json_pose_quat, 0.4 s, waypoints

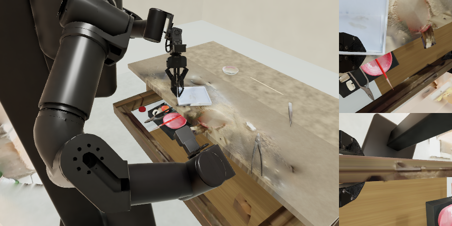R 190 -289 -78, -18 47 -86, 94 34 0, 48. L 272 72 30, -7 -46 -88, -99 12 1, 5. Camera 34 -772 603, 18 77 -61, 97 -23 0
{"right": {"position": [0.190, -0.289, -0.078], "rotation": [0.214, -0.554, -0.791, -0.148], "gripper": 0.048}, "left": {"position": [0.272, 0.072, 0.030], "rotation": [0.183, 0.645, -0.726, 0.156], "gripper": 0.005}}

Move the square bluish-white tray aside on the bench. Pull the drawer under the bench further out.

{"right": {"position": [0.191, -0.289, -0.078], "rotation": [0.213, -0.551, -0.793, -0.148], "gripper": 0.036}, "left": {"position": [0.274, 0.073, 0.038], "rotation": [0.181, 0.645, -0.725, 0.159], "gripper": 0.000}}
